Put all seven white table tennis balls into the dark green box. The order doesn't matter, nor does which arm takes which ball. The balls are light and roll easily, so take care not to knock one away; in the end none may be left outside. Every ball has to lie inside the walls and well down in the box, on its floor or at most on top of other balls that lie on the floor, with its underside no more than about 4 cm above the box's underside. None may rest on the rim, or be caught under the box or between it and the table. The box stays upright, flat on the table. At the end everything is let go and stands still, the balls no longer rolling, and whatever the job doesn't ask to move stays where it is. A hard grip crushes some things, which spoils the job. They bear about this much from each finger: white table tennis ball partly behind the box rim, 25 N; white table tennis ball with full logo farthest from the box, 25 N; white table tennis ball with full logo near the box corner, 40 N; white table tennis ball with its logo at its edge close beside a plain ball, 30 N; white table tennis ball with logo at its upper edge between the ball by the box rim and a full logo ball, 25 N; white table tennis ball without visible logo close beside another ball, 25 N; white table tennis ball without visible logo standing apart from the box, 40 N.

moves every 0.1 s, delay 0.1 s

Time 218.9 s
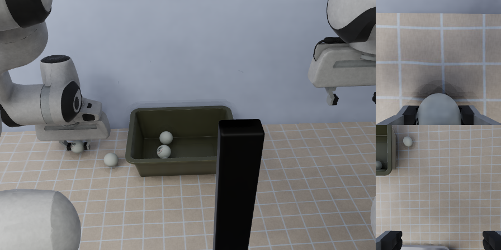C537 R581596396500600498600500507078e588508283 L420672448500600500600500505039e426535371

L512463500499500499500
L525451500499500497500
L545452502499500495500
L553461502499500495500
L561475503500500495500
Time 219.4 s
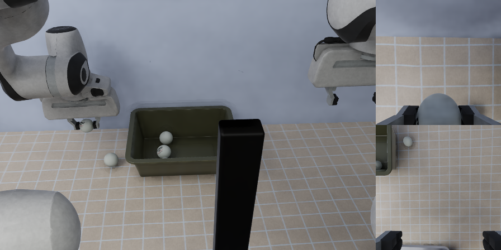C537 R581596396500600498600500507078e588508283 L432653450505600500600495505039e430525363

L563477504500500495500
L565482504499500495500
L565486505499499495500
L566491506500499495500
L566495505500500495500
